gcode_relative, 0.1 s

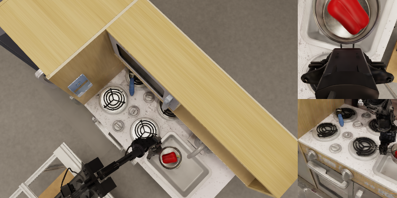R 331 -95 129, 3 -20 -98, -97 -24 2, 22. Camera 308 -80 1285, 13 13 -98, 70 -72 0

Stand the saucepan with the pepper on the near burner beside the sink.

G91 G1 X-0.9 Y7.4 Z-0.5 A0.2 B0.1 C1.3 S0.0
